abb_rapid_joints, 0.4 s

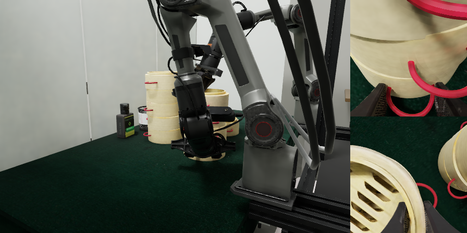R joints 53 106 -86 -1 52 -1, 276 54 186, 24 32 -91, 80 -60 0, 14. L joints 9 118 -10 69 -61 13, 197 156 32, 33 -76 -56, -91 -41 1, 43. Camera -106 773 289, 53 -82 -22, -84 -54 0
T_ROB_R: MoveAbsJ [53.1,105.9,-85.9,-0.7,51.6,-0.6], vmax, fine, tool0;
T_ROB_R: g_MoveTo 14.4;
T_ROB_L: MoveAbsJ [8.6,118.1,-10.5,69.1,-60.9,13.2], vmax, fine, tool0;
T_ROB_L: g_MoveTo 42.5;

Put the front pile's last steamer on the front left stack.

T_ROB_R: MoveAbsJ [53.0,106.6,-86.8,-0.4,52.9,-1.1], vmax, fine, tool0;
T_ROB_R: g_MoveTo 42.3;
T_ROB_L: MoveAbsJ [8.2,117.9,-10.2,68.2,-60.3,13.8], vmax, fine, tool0;
T_ROB_L: g_MoveTo 0.0;
